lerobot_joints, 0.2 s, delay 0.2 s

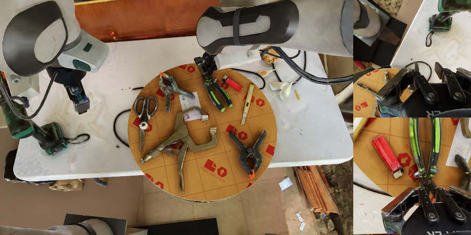R joints 4 30 22 -107 4 135 -7, 564 -13 100, -10 20 -97, -44 87 23, 20. L joints -1 -29 -4 -147 8 108 46, 338 316 267, -16 19 -97, 80 60 -2, 41. Camera 93 21 763, 41 8 -91, 9 -100 -5
{"right_j1.pos": 3.8, "right_j2.pos": 29.7, "right_j3.pos": 21.6, "right_j4.pos": -107.3, "right_j5.pos": 3.6, "right_j6.pos": 134.9, "right_j7.pos": -6.8, "right_grip.pos": 23, "left_j1.pos": -0.8, "left_j2.pos": -28.6, "left_j3.pos": -3.8, "left_j4.pos": -147.2, "left_j5.pos": 8.1, "left_j6.pos": 108.4, "left_j7.pos": 45.8, "left_grip.pos": 47}

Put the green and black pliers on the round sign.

{"right_j1.pos": 3.9, "right_j2.pos": 30.0, "right_j3.pos": 21.5, "right_j4.pos": -106.8, "right_j5.pos": 3.6, "right_j6.pos": 134.4, "right_j7.pos": -6.9, "right_grip.pos": 0, "left_j1.pos": -0.5, "left_j2.pos": -28.9, "left_j3.pos": -3.9, "left_j4.pos": -147.4, "left_j5.pos": 9.3, "left_j6.pos": 108.8, "left_j7.pos": 45.1, "left_grip.pos": 47}
